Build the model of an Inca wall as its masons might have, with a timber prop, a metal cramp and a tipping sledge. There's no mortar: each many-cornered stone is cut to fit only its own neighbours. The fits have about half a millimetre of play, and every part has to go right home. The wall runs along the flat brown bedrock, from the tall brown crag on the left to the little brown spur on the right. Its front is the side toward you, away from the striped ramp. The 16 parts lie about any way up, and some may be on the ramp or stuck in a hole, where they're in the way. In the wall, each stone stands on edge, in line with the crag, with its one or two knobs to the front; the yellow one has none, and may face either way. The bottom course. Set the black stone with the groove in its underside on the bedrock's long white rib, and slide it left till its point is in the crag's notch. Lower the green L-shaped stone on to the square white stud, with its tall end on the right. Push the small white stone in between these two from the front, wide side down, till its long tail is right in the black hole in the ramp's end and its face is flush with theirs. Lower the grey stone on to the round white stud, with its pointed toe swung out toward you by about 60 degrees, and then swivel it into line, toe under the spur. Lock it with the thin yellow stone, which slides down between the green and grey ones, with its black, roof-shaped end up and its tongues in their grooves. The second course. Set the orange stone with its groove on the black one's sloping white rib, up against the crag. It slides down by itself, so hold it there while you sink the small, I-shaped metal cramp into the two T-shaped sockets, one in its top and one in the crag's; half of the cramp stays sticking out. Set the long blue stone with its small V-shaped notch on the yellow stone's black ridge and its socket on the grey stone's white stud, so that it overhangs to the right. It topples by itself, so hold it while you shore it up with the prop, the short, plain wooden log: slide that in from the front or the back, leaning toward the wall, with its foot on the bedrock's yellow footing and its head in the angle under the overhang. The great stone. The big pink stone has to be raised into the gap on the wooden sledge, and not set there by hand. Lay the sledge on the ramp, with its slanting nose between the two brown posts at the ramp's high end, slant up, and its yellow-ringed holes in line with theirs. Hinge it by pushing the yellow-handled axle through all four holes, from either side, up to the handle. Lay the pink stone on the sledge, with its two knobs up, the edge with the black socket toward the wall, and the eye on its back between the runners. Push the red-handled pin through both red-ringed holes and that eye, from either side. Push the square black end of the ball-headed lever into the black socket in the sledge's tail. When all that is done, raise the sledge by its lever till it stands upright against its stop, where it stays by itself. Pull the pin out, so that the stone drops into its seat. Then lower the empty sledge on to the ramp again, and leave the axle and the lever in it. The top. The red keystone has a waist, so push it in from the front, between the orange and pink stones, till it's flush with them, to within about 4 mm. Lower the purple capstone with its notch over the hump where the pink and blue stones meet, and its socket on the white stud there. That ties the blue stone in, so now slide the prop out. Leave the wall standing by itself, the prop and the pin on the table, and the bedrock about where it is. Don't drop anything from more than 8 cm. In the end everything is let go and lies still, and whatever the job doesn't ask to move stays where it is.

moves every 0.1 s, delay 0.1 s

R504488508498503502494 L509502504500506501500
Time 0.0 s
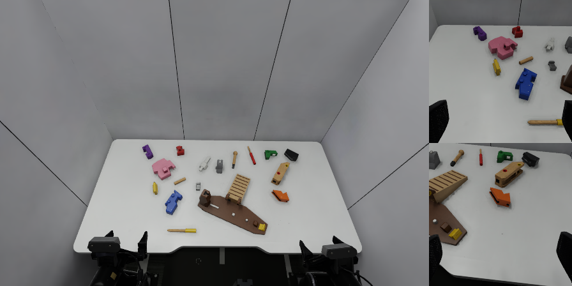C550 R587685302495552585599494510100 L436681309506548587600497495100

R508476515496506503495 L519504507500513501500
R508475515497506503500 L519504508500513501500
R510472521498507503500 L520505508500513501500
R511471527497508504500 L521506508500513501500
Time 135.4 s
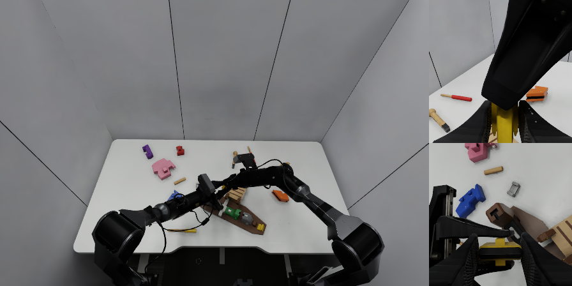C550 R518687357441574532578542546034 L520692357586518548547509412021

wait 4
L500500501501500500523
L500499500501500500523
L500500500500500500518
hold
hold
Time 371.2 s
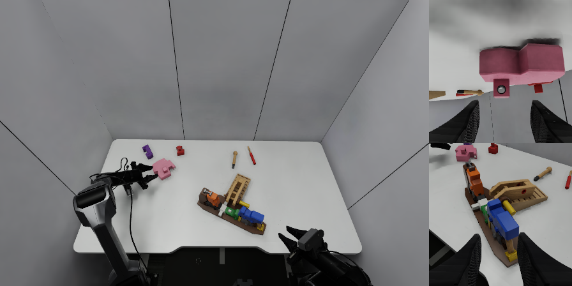C550 R562689311447545571580499560029 L437725392569552551447488584043

L505491499501502497500
L505491499501502497500
L504492500
L502494500
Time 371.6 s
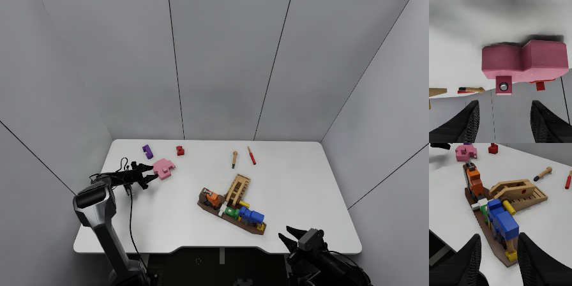C550 R562689311447545571580499560029 L438724391570551550447489584043

L501496501
L500497501
L500498501
hold
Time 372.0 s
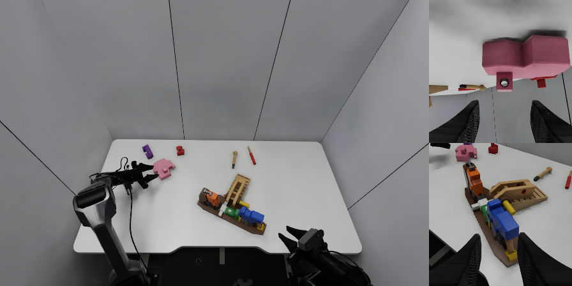C550 R562689311447545571580499560029 L438724392571550550448490585043

hold
L507503505
L514507510
L517511513
L518516514
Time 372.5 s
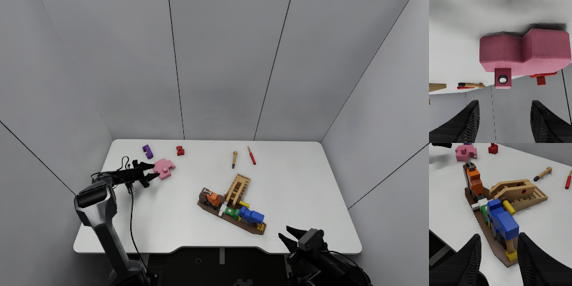C550 R562689311447545571580499560029 L440723393571549551448489584043

L511515509
L509515508
L509514508
L509515508
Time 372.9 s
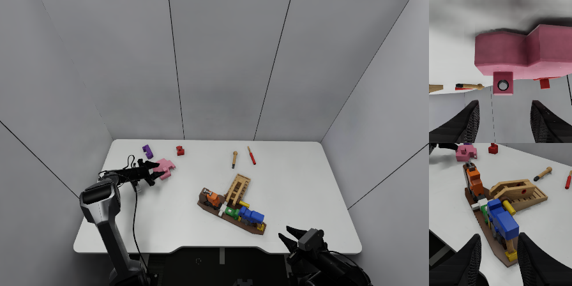C550 R562689311447545571580499560029 L444725396571548551447490584043

L507513505
L505512504
L505512505
L506512505
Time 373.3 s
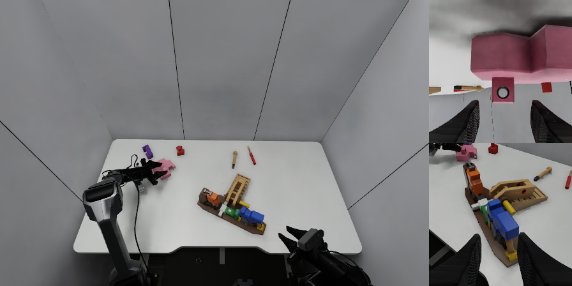C550 R562689311447545571580499560029 L447727398571548551447490584043

L507512505
L507512505
L505511504
L502510502
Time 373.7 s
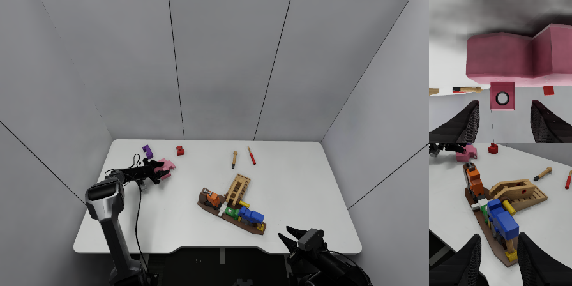C550 R562689311447545571580499560029 L449728400571548551447490584043

L501509501
L500509501
L500509500
L500509500
L500507500
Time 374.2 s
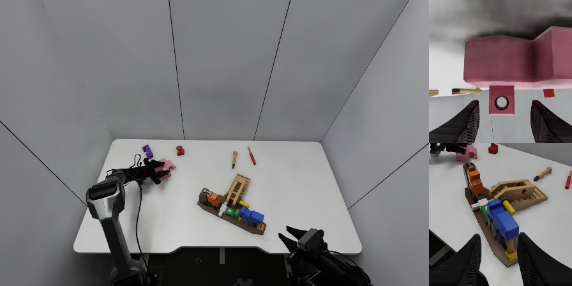C550 R562689311447545571580499560029 L449729400571549551447490584043

L501504500
L501502500
hold
hold
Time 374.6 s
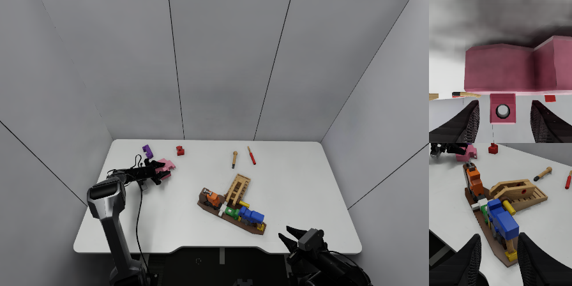C550 R562689311447545571580499560029 L449731400571550550447489584043

hold
L499500500500500499460
L500500500500500499460
L500500500500500500473
L499499500500500500481
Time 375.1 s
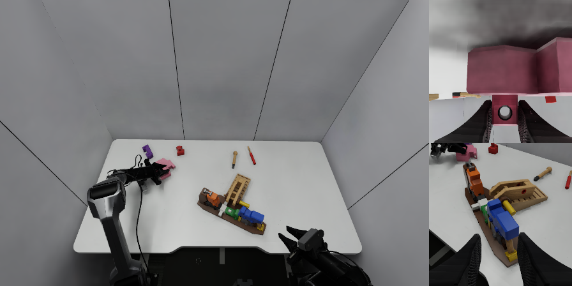C550 R562689311447545571580499560029 L449731400571550550447490584020

L499500500500500500481
L499499500500500500481
L500493500
L500487499
L500481499
L500476499
L500477500
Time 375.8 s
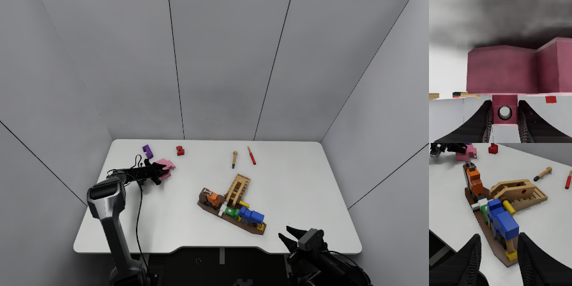C550 R562689311447545571580499560029 L449731400571550550447491584020

L500481501
L501485502
L501486502
L501486502503501500490
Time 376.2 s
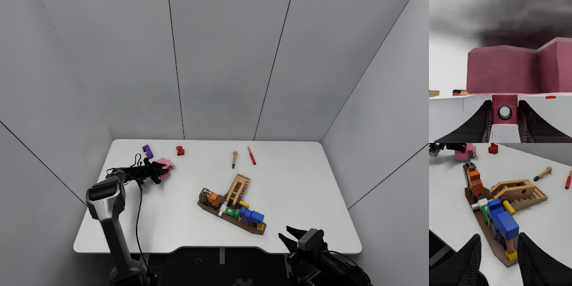C550 R562689311447545571580499560029 L449728399570551549447492584020

L500486502503501500490
L501487501
L501490501
L501494500
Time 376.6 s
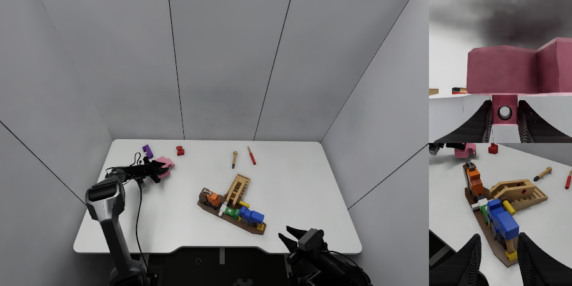C550 R562689311447545571580499560029 L449726400570551550447490584020

L501498500
hold
hold
hold
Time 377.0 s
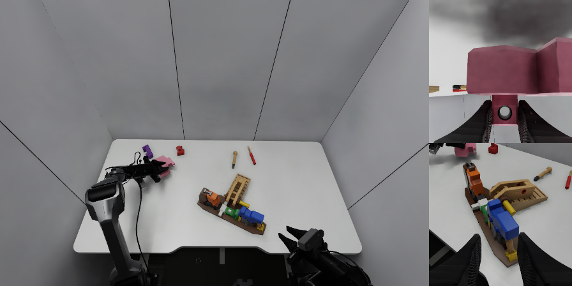C550 R562689311447545571580499560029 L450725400571550550448489585020

R492488503495499502540 L503498492501503507490
R484476506490498505540 L506495484501506514490
R486478505492498504534 L505497486501505513490
R482477508490497506515 L504501486500505513490
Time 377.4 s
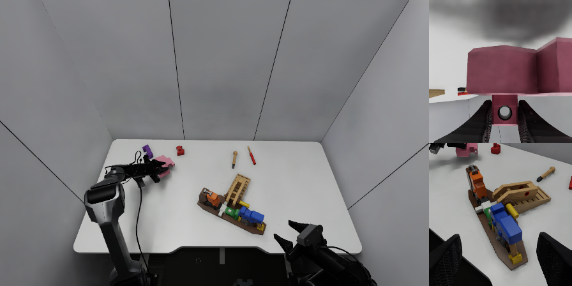C550 R560685312445547569579504561069 L450723398569554548452484586020

R479477511488496506505 L502503485500505514490
R476474513487495507500 L501504484500504515490
R475474518487494508500 L500503484501505517490
R473476522486493510500 L498504484502505519490
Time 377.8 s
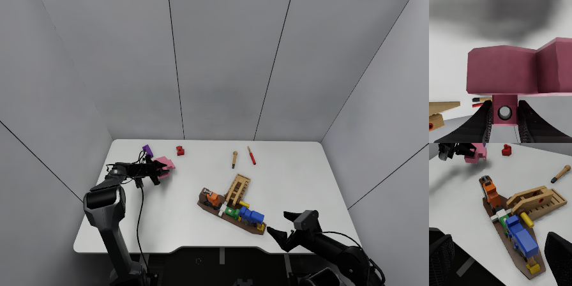C550 R554678315441551562577515561078 L451721394565561545460477589020

R477482519488494508500 L497505487502504517490
R477486523488494509500 L495506488503505518490
R477489528486494510500 L493506489503506519490
R482492523489495509500 L493506491503504516490
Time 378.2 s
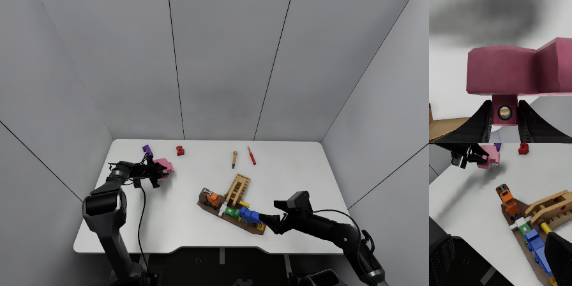C550 R547672322432553551572531562078 L451721389557571542472468591020

R483495526488496510500 L492506492504504517490
R483498530487496511500 L491506493505505519490
R487499525490497509500 L491505495504504516490
R489502528490497510500 L490504497505505517490
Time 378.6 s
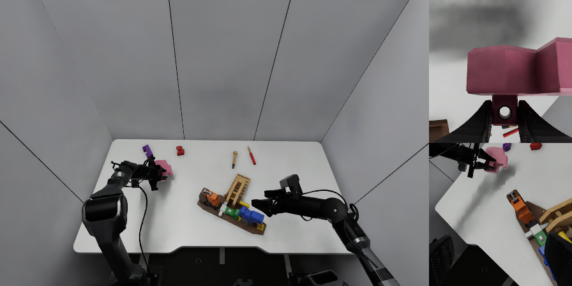C550 R541672333424552540565550558078 L450721385547578541487461591020

R489504532488497512500 L488504498506506519490
R491502527490498511500 L489504499506504516490
R493504529491499512500 L488503501507505517490
R494505532491499513500 L488501502508506518490
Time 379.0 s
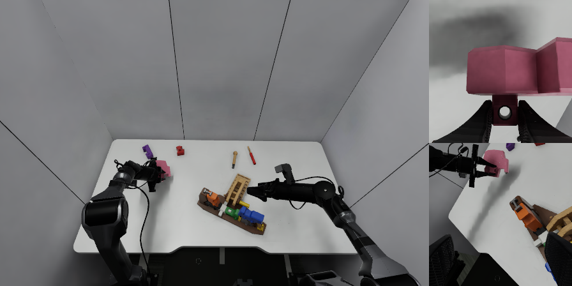C550 R538675344419548534559563550078 L448721383537583541500455589020

R495504528493499512500 L489501503507505516490
R497500516496499508500 L489499505509506518490
R498496506499499504500 L488497506510508520490
R498494501501498503500 L488495509512509522490
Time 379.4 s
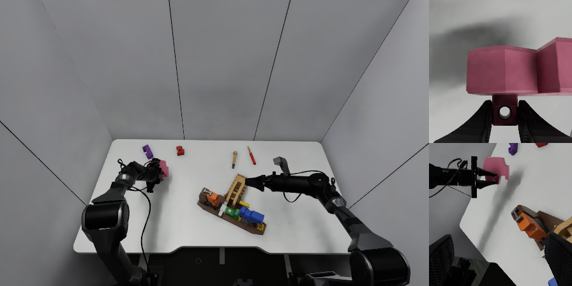C550 R537677351415543531553572544078 L446721383528586544515451586020

R499495500501498502500 L489493511514510522490
R499496500 L491491514515511522490
R499496500 L493489515515512521490
R499497500 L496486517516513520490
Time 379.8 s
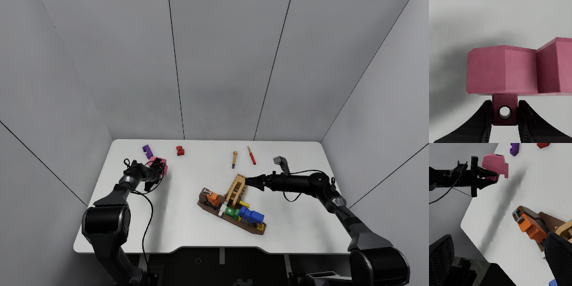C550 R537677352415543531553572545078 L444720384517585549534448578020

R499498500 L499484518517513520490
L503483520518515520490
L506481521518515519490
L509480521518516517490
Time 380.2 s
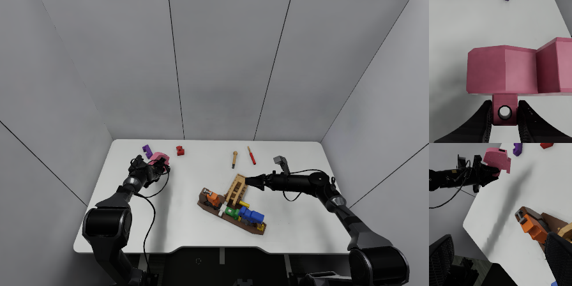C550 R536676352414541530551573546078 L445717387508581559559449562020

L513478521519516516490
L517480518518517515490
L520482515516518514490
L522475518519516510490
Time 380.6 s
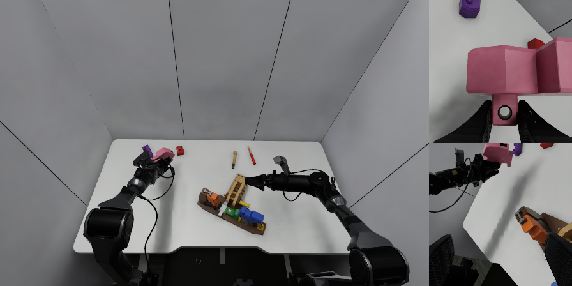C550 R536676352414541530551573546078 L447713391507575566575452546020

L523468523523514507490
L521472519520513506490
L519479513515512506490
L524483507513515508490
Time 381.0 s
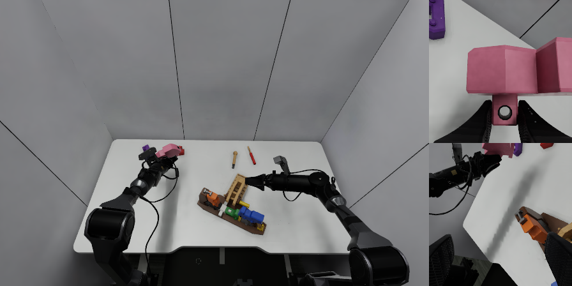C550 R536676352414541530551573546078 L453708395511565575586455526020

L529482506514518509490
L536478506517521509490
L541474506519522508490
L545473503519523506490
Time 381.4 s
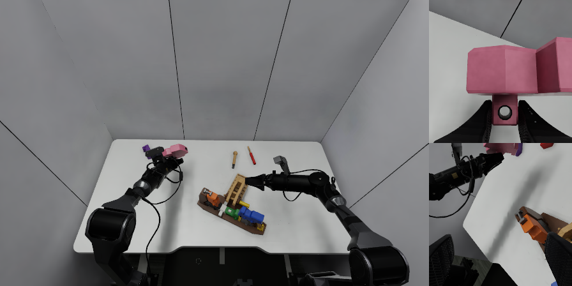C550 R536676352414541530551573546078 L460705396517560578593464507020

L547473500518524506490
L549475496518525505490
L551476492517526504490
L552477488516526503490
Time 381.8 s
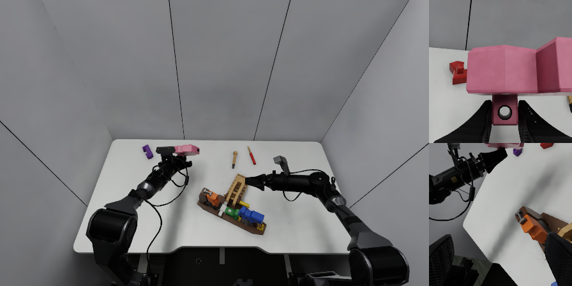C550 R536676352414541530551573546078 L472700396531551580595474480020

L553478484515526502490
L553480480514526501490
L553482477514527500490
L539485482510520499490
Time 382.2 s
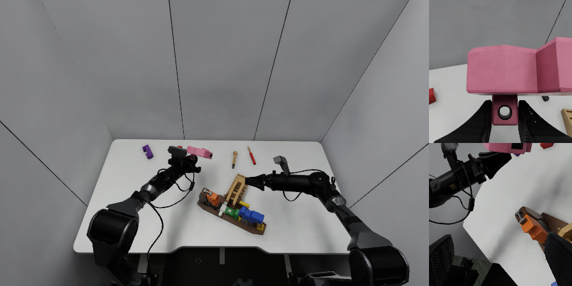C550 R536676352414541530551573546078 L485696392547544576588485455020

L538487478509520499490
L541487474509522499490
L535488477508519498490
L538489473508521498490
